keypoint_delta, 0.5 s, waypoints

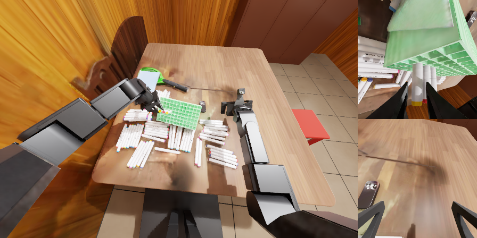R 302 503 391, 11 51 85, 99 -15 -4, 99. L -97 497 340, 51 86 -8, 82 -46 34, 27. Base. Camera 646, 0 87 50, 100 0 0

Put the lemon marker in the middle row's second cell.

R500500500504499500496501500 L502500500505497501498502499 B500500500
